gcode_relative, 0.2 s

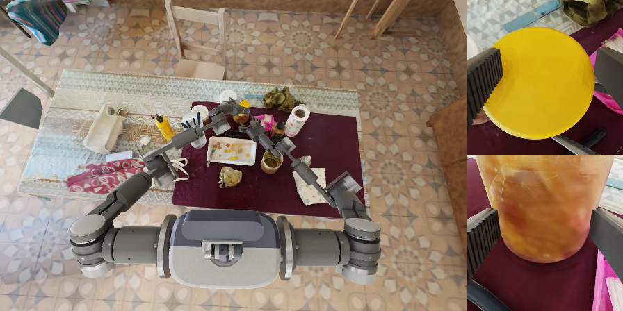R 673 -77 53, 79 43 -44, 48 -88 0, 67. L 707 -68 139, 55 -39 -74, -58 -82 1, 68. Camera 21 -14 1271, 33 0 -94, 1 -100 1

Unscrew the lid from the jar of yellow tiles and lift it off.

T1 G91 G1 X0.0 Y0.0 Z0.0 A0.0 B0.0 C0.0 S65.9
T2 G91 G1 X-2.2 Y-0.2 Z-3.6 A0.3 B-0.2 C-16.6 S67.2
